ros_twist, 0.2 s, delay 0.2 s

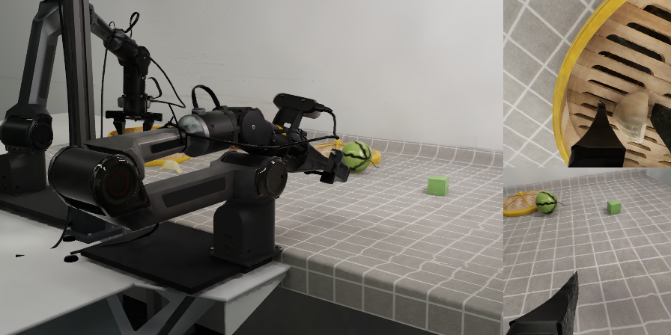R 169 -312 104, 90 -7 -43, -11 -99 -8, 100. L 355 372 41, -5 4 -100, 63 -77 -6, 49. Camera -721 -872 336, 76 61 -22, 62 -78 0

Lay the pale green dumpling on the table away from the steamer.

right_twist: {linear: {x: 0.000, y: 0.000, z: 0.000}, angular: {x: 0.00, y: 0.00, z: 0.00}}
right_gripper: {position: 0.100}
left_twist: {linear: {x: -0.012, y: -0.046, z: 0.166}, angular: {x: 0.01, y: -0.37, z: 0.40}}
left_gripper: {position: 0.055}
